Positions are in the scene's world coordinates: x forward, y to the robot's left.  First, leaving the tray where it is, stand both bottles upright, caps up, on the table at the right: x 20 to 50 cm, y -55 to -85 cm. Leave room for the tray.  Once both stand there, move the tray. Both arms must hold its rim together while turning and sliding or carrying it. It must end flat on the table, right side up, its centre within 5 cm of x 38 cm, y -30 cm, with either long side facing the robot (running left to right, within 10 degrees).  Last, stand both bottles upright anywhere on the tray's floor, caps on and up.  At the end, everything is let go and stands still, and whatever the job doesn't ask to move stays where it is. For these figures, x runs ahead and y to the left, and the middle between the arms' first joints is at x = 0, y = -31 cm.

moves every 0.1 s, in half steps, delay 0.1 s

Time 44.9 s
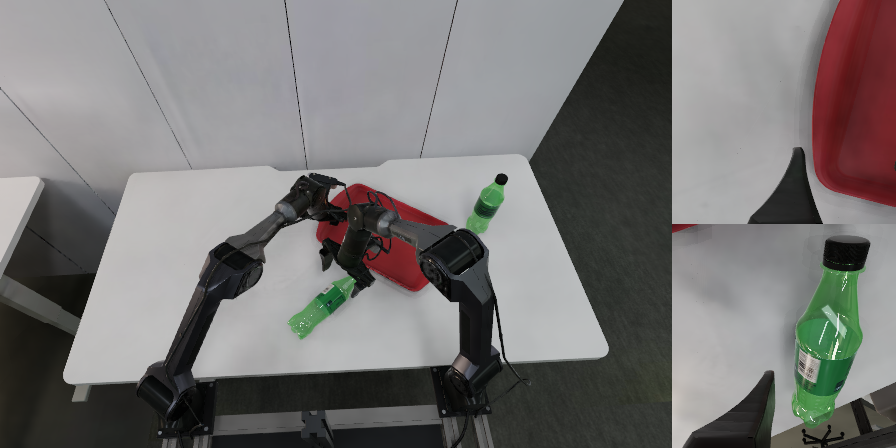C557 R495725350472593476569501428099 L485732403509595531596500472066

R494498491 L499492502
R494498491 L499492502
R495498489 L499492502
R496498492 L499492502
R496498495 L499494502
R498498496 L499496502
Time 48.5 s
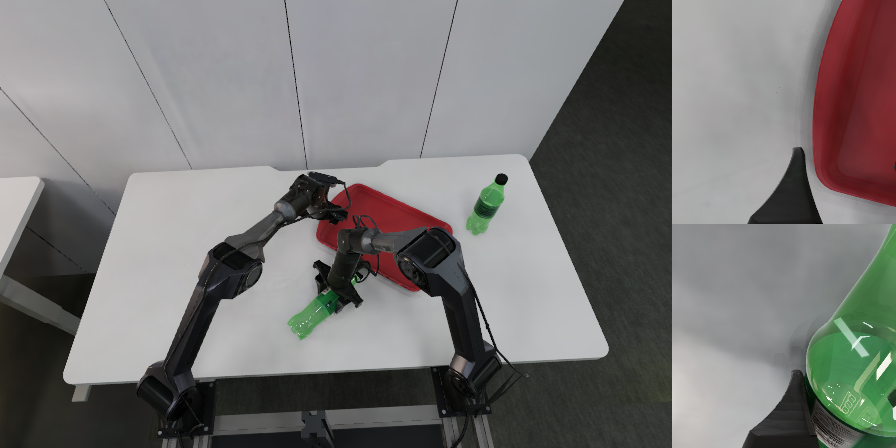C557 R488741342471591471569499427061 L484731404509594532596500473066

R527384510
R524414512
R516452512
R510482510
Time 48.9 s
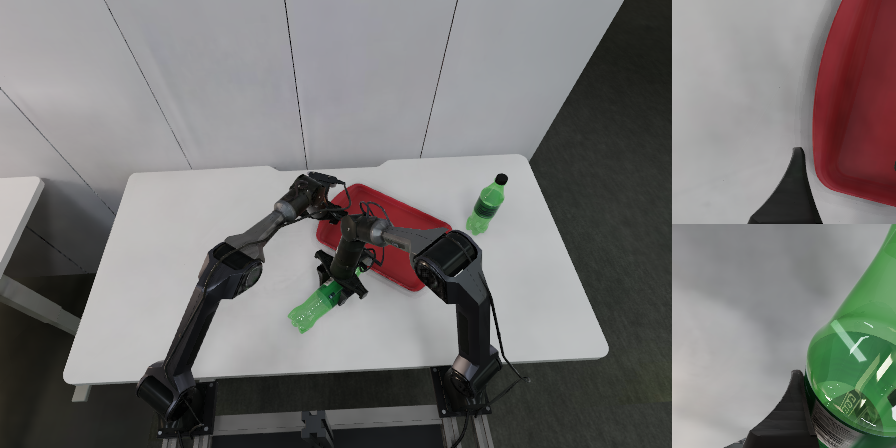C557 R491727342471591470569499428061 L484731404509594532596500473066

R508490510
R506490512
R506490512
R506490512
R506490512
R506490512
R505492511
R503492507
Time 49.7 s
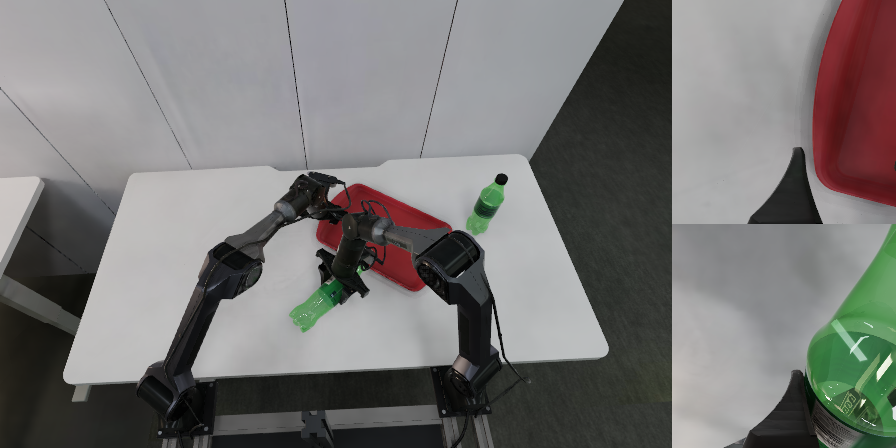C557 R491726343471591471569499428061 L484731404509594532596500473066

R500496503
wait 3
R526484508515500503490
R550468516529500508490
R550472516529500508490
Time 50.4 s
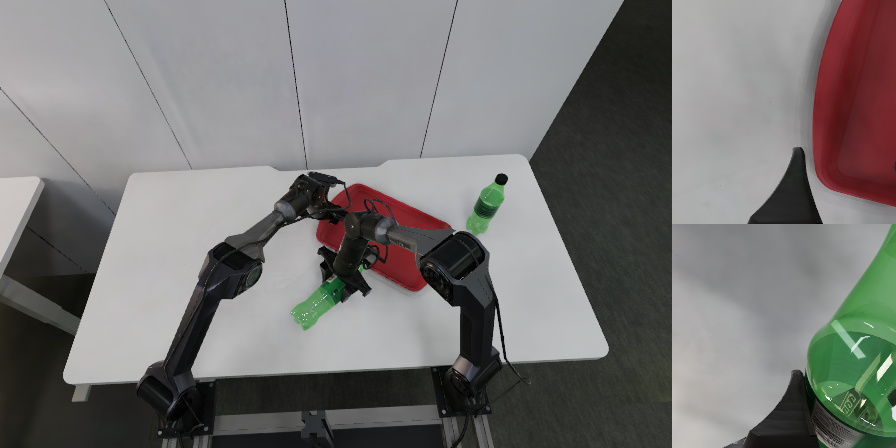C557 R494724344470592475569503427061 L484731404509594532596500473066

R557474520533498509490
R563472522539498508490
R549480517531498507490
R551478521535498505490
